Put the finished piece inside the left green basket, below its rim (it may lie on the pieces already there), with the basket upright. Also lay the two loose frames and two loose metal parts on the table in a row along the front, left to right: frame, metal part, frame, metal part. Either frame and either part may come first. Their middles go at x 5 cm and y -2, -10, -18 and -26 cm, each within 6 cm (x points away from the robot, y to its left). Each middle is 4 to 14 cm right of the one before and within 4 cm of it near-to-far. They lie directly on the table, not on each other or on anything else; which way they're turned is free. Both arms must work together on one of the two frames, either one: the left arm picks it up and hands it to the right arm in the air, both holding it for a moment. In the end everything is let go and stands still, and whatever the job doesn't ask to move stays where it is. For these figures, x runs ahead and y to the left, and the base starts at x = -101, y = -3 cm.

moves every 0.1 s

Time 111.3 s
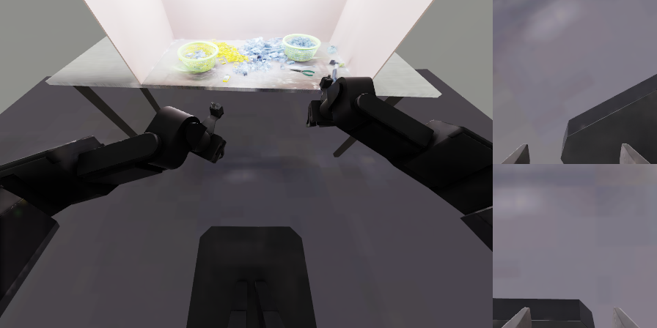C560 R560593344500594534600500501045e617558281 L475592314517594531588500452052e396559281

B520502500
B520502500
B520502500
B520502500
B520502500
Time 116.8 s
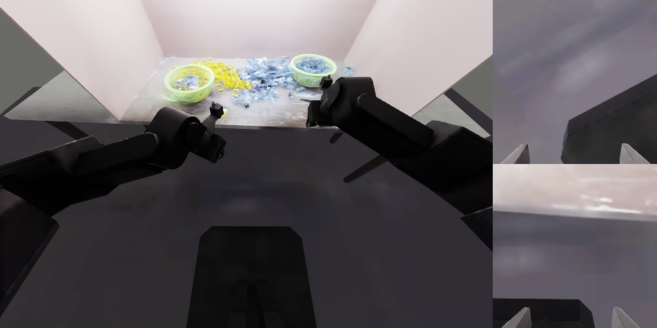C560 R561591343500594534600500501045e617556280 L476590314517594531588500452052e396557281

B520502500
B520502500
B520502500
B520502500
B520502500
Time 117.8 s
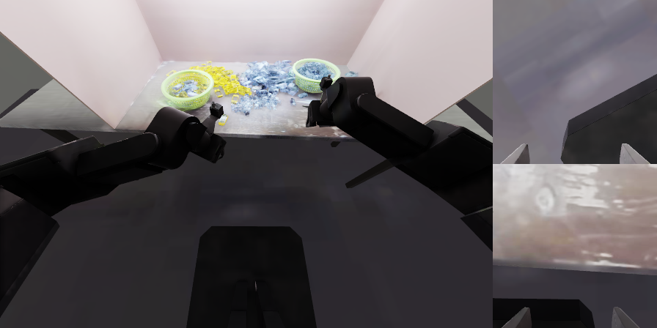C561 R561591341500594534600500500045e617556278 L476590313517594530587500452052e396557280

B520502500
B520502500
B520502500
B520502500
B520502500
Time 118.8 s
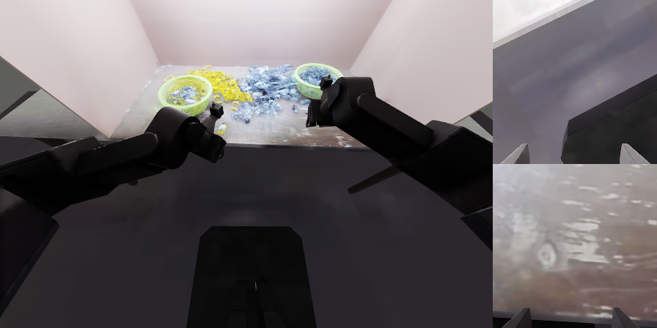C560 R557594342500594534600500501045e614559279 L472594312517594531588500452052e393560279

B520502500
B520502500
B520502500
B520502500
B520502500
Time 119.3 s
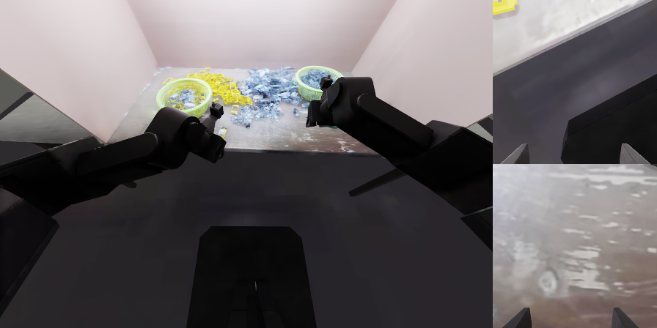C561 R559592342500594534600500500045e615557279 L474592314517594530588500452052e394558281

B520502500
B520502500
B520502500
B520502500
B520502500
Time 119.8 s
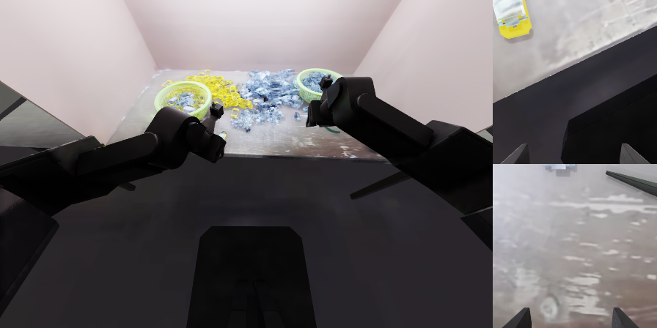C560 R560593343500594534600500501045e617557280 L475592314517594531588500452052e396558281

B520501500
B520501500
B520502500
B520502500
B520502500
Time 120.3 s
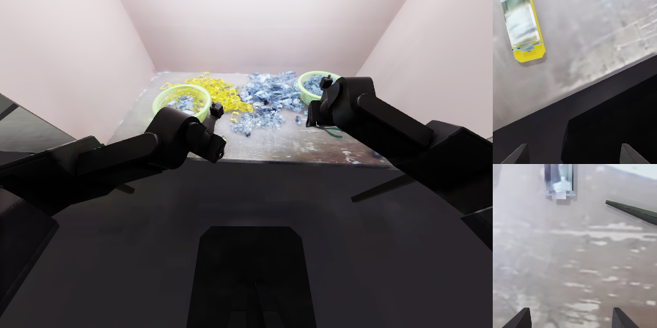C561 R561592345500594534600500502045e619556283 L477591315516594531588500453052e398557281

B520502500
B520502500
B520502500
B520502500
B520502500
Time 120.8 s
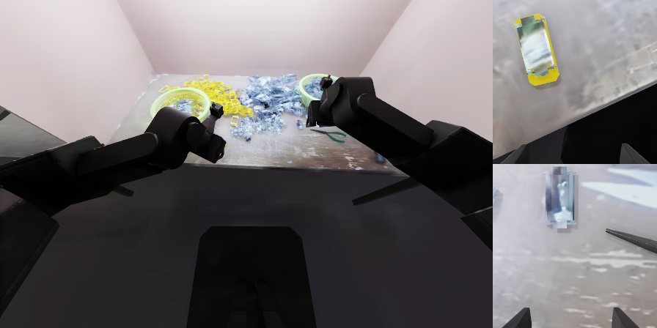C561 R560592342500594534600500501045e616557279 L475592312517594531588500452052e395558279

B520502500
B520502500
B521502500
B521502500
B521502500
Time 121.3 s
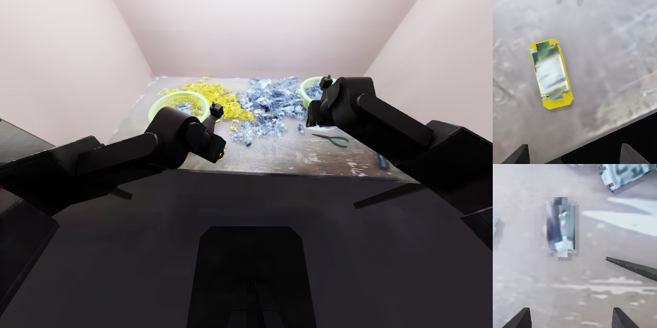C560 R561592342500594534600500501045e618557279 L476592313517594531588500452052e396558280

B520502500
B520502500
B520502500
B515501500
B510501500
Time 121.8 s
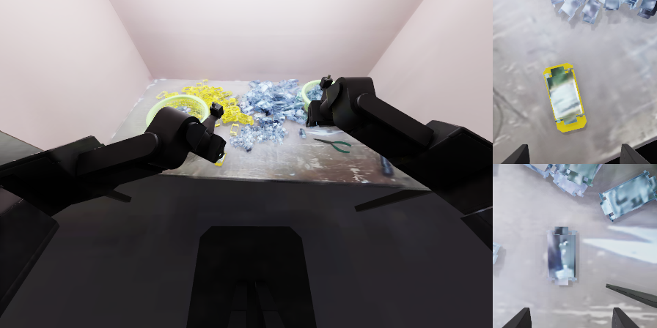C560 R559592342500594534600500500045e615557278 L474592313517594530588500452052e394558280

B505501500
hold
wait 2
R497509502 L499509502500499501500
R495518505 L498518505499498501500
R494528507498499500500 L497530505498497501500
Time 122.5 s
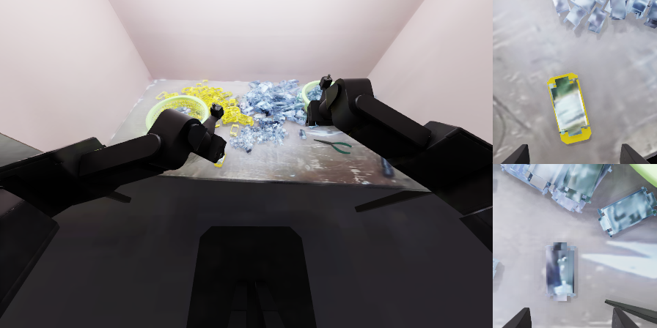C560 R559594344500593537600499501045e615558278 L474595314517593532588500453052e394559280

R492537506496499500500e492503506 L497536507498496502500e502500502
R495535507497500500500e493500507 L499536506497498502500e504497506
R502529509 L499530509498500503500
R501518510 L499520511
R498519504 L501518505
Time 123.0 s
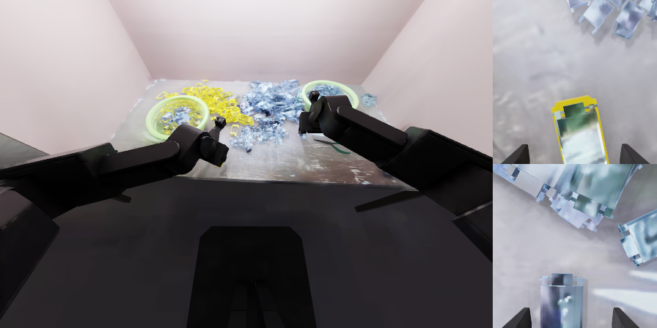C560 R558607347501594535600498502045e612560280 L474607318515593532589501455052e396560280

R497515500 L502514500e503500504
R498512497e499498503 L501512497e502497505
R497506498e500495504 L499506499
R499505498 L499504501
R500504499 L499504501
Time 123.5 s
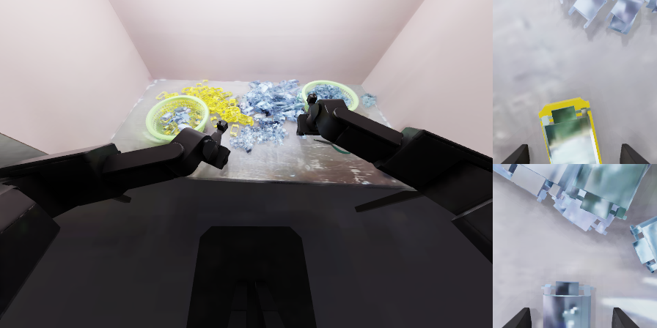C560 R557610347500594535600500501045e611560280 L475610317516594530589500454052e396560281

R500505498 L499504500
R500505498 L499504500
R500504498 L499504501
R500504498499500500468 L499504501499500501461
R500504498499500500468 L499504500499500501461
R501504499499500500482 L498504500499499501476
R501503499499500500490 L497504501500499501487
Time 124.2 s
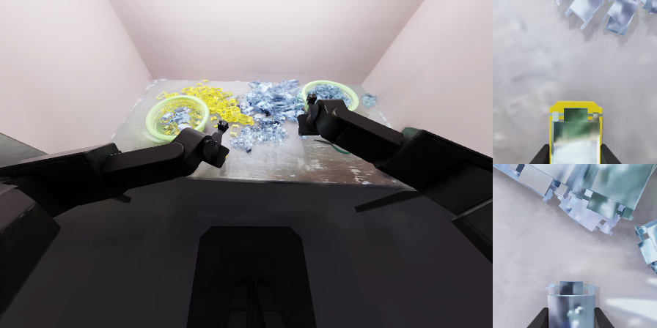C560 R557610347499594535600500502023e611560280 L475610317516594530589500454027e396560281

R502503499499501500490 L497504501500499501487
R501503499499501500490 L498504500499499501487
R501495500 L498497500
R502487500 L498490500
R500471500 L499472501
R498455502 L502457502
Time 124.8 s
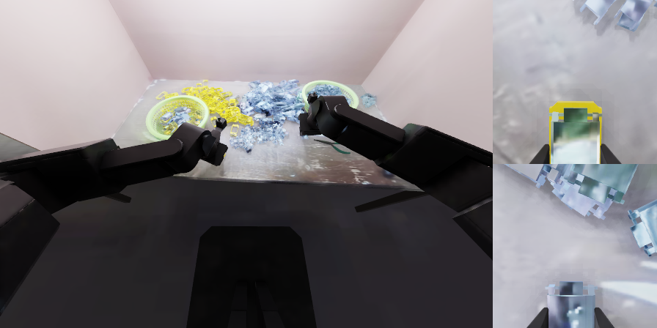C560 R557606346500596529600500500024e612558282 L474606317513595528590501456027e397558283

R499461506505498500490e507474508 L506465502504503498490e498477512
R499480505505498500490e505484504 L505483501503502498490e498486506
R501496499 L499496497
R500496499 L500497496
R500496499 L500497496
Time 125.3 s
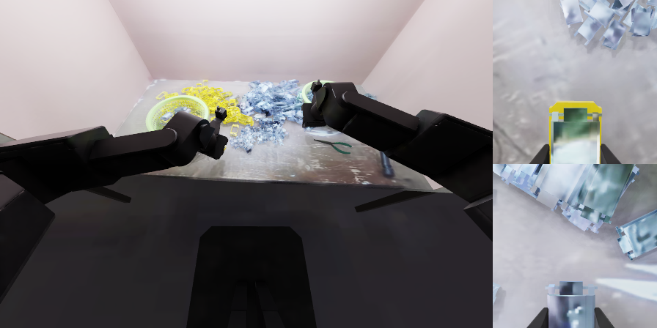C560 R557599348500594533600499501024e613552284 L475600318514594530590501456027e397553286

R500496499 L500497497
R500496500 L500498498
R500497500
R500498501
hold
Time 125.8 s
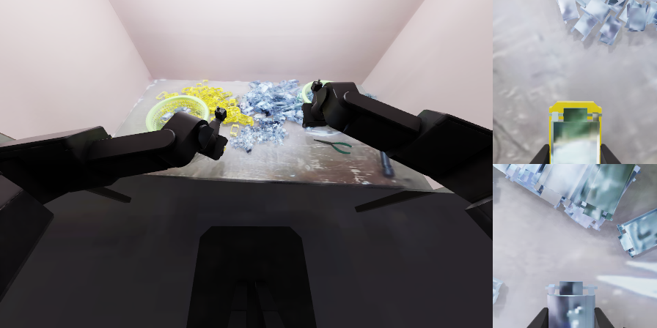C560 R557599347500594533600500502024e613552284 L475599317515594530589500455027e396552286

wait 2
R495501495500499500490 L496493504
R490501491500497500490 L492486508
R481501484500494500490 L486475515502500499490
R475503478500493500490e495495508 L483470520503499498490e483467498
R471504476500492500490e493493510 L481471520e484466498
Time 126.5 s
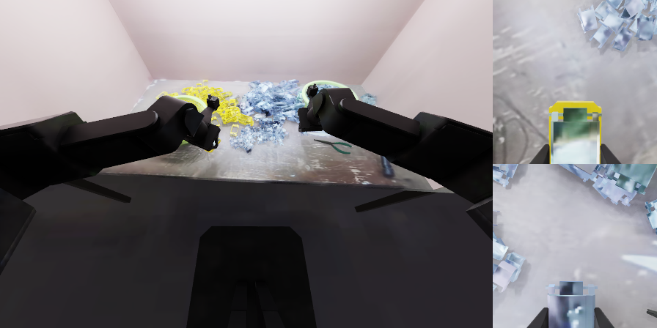C560 R551600341498594533600500506023e612551285 L470591322517594529589498455027e391545284

R469501476499490499490 L476477525503499501490
R467496480501490501490 L475488525
R464498478501490501490 L469491531501496501490
R462500476501490501490e483497515 L466493534501495501490
R464501476500490501490e482495517 L468496534501496500490e490483492
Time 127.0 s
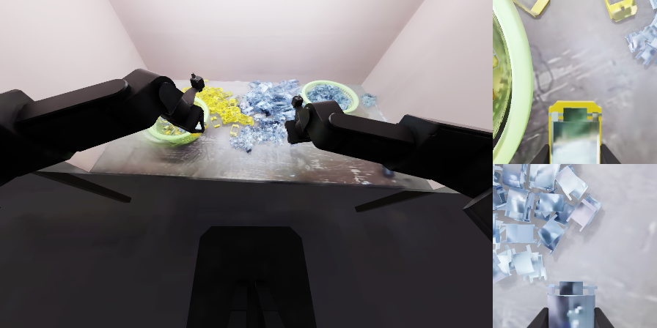C560 R539601330495594533598499518023e608551288 L460584331518594529587498451027e385536280

R466498476500490500490 L466499534501496500490e491484493
R474497485501493501490 L472500526501496502490
R473499484501492501490 L473504523499495501490
R473500482501493501490 L474504526
R466501476500491501490e475498517 L465503533500496501490
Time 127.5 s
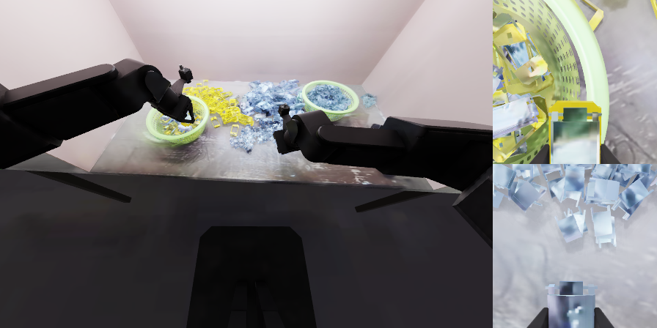C560 R529602321491594532596500527023e602551293 L450585342518594529587499451027e382532278

R474500484500493501490e480495514 L472501524500495501490
R479502487500494500490 L475507522500495500490
R482507489501496500490 L478512522
R478510485500495500490 L474515523500495500490
R481507488500496501490 L480513517499496500490
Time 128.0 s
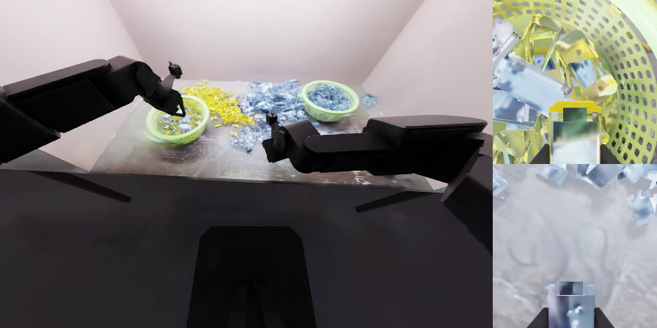C560 R521603317490594533594499533023e595551297 L440588352516594531588500453027e382531278

R486510490499497501490 L487514511
R489512491 L490516508
R490512492 L492518505
R490510494 L495519503
R491509495 L496517503
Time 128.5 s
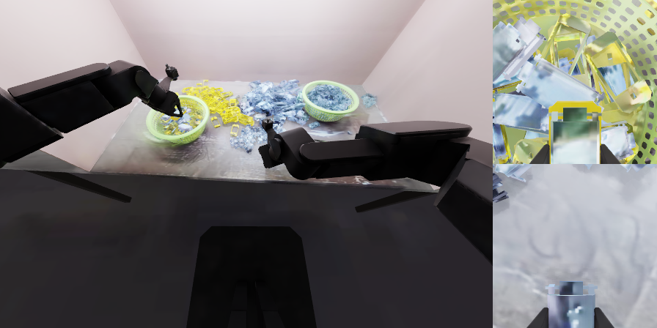C560 R519607314488594532594500535023e593554297 L436591355516593532589500454027e382532277

R492509496 L498515503
R493509497 L499516502
R494509497 L499517501
R494509498 L500517500
R494507497 L500513500
